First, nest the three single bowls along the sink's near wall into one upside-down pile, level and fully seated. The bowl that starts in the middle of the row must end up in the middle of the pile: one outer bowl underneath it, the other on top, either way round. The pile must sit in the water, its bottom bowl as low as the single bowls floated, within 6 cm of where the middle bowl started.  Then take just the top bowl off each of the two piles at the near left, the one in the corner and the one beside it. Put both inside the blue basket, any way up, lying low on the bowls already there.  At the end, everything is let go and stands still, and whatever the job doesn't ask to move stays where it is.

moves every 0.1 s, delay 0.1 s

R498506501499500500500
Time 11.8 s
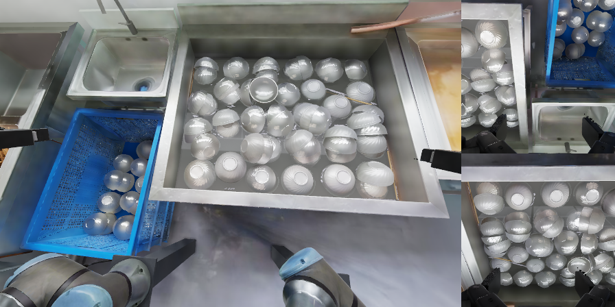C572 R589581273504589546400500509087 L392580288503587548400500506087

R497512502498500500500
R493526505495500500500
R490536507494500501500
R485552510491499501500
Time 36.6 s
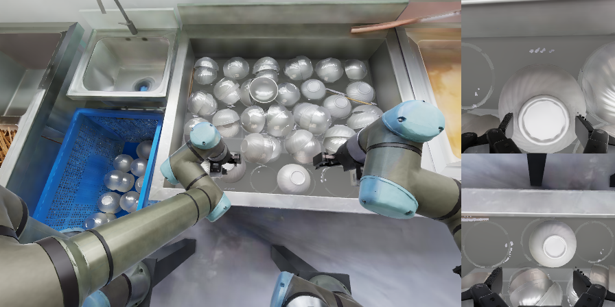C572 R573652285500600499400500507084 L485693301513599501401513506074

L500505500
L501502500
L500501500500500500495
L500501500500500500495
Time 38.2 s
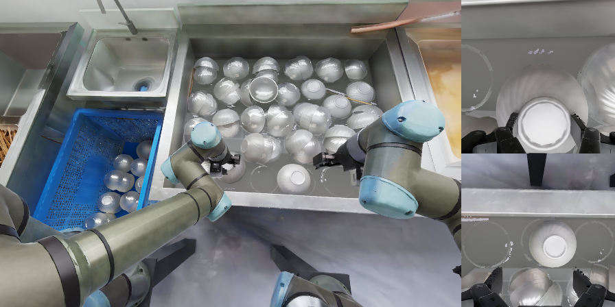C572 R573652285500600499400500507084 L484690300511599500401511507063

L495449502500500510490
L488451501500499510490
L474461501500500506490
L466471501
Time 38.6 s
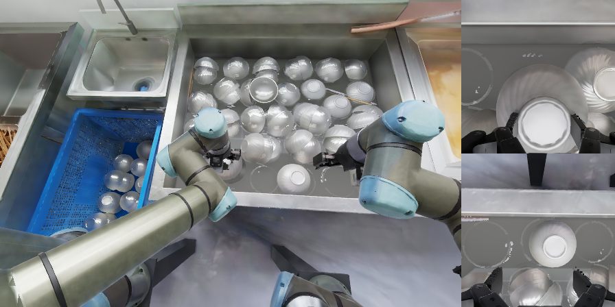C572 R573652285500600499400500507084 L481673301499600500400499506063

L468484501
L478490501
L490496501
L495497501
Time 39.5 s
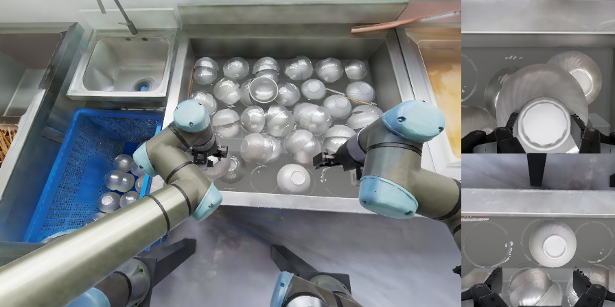C572 R573652285500600499400500507084 L469668301500600500400500507063

L455487504
L438483506
L433482506
L426486508
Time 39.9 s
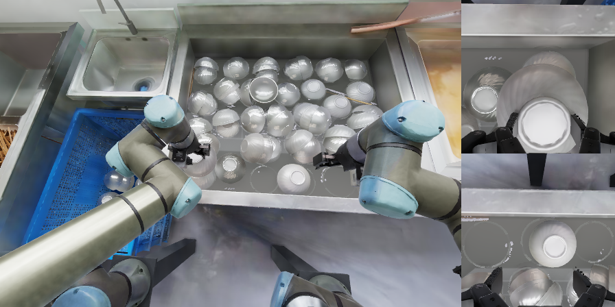C572 R573652285500600499400500507084 L447662302500600500400500507063

L424489510
L422495511
L421496512
L421499511
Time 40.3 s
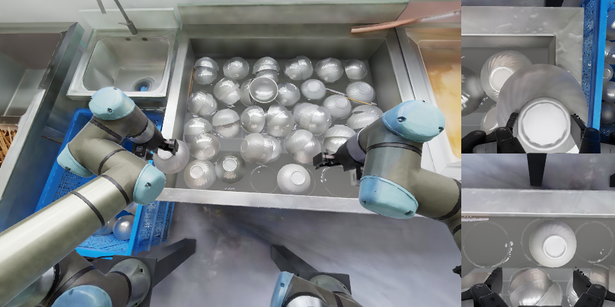C572 R573652285500600499400500507084 L422661305500600499400500507063

L421498512
L422500512
L422501513
L423509513
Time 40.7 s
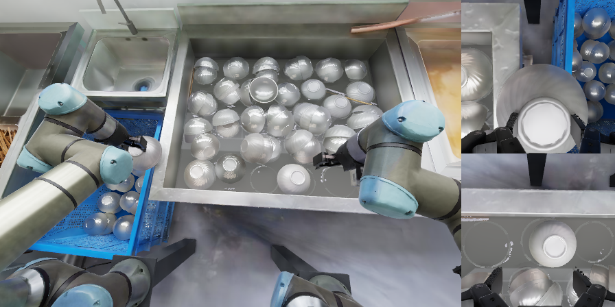C572 R573652285500600499400500507084 L394660309500600499400500507063

L424516514
L427528515501500499490
L431536516502500498490
L438547515503500497490
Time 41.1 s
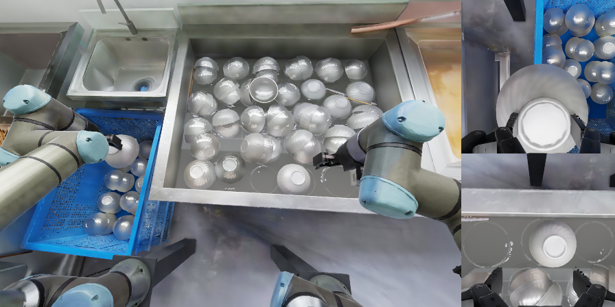C572 R573652285500600499400500507084 L367669313501600501400501507063

L443552515503500497490
L448558515502500497490
L450560516502500497490
L451562515502500497490
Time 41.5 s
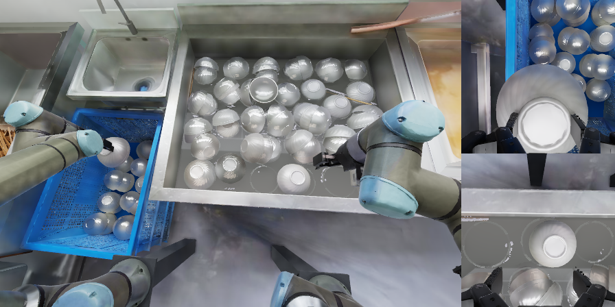C572 R573652285500600499400500507084 L347689318505600504400504507063

L451562515503500497490
L451562515503500497490
L451562515503500497490
L452562514502500497490
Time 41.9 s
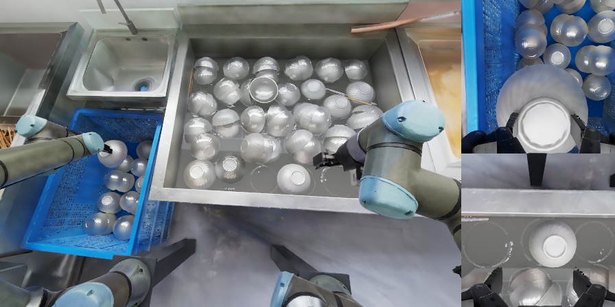C572 R573652285500600499400500507084 L330711323508599508401508507063

L452562515502500497490
L455564514502500497490
L457567513503500497490
L463570511503500497490
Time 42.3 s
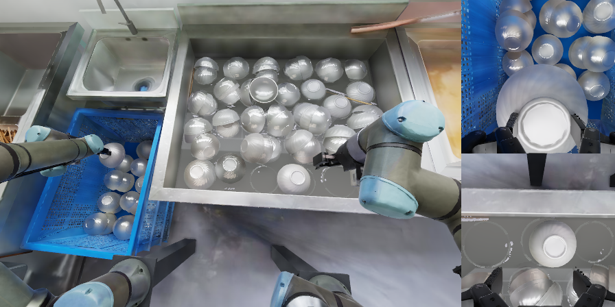C572 R573652285500600499400500507084 L311737328512599511401512507063

L466571511503500497490
L472575509
L475576508
L482578505
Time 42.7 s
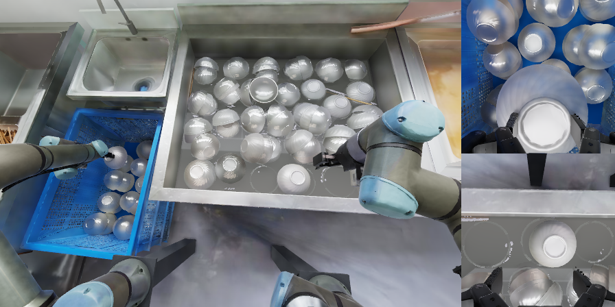C572 R573652285500600499400500507084 L302760331514598513401514508063

L486578504
L493571502
L496565501
L499544500
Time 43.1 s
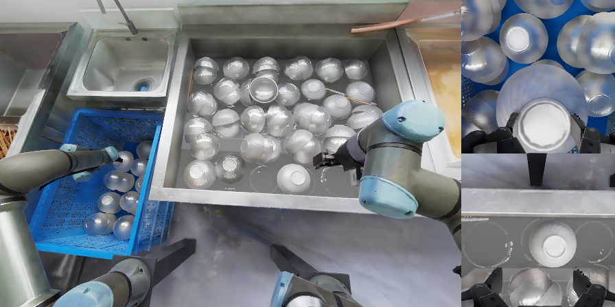C572 R573652285500600499400500507084 L299786332514598513401514507063

L499531500
L499512500
L499507500
hold
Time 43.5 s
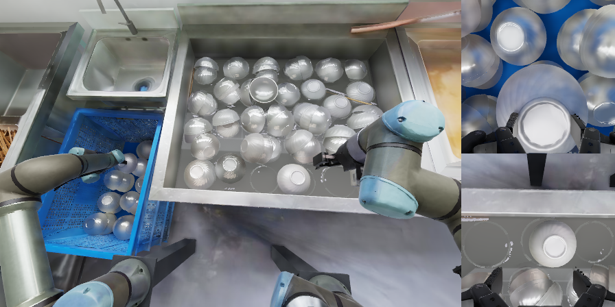C572 R573652285500600499400500507084 L298794333514598513401514508063

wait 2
L500506500
L500510500
L499523500
L499532500
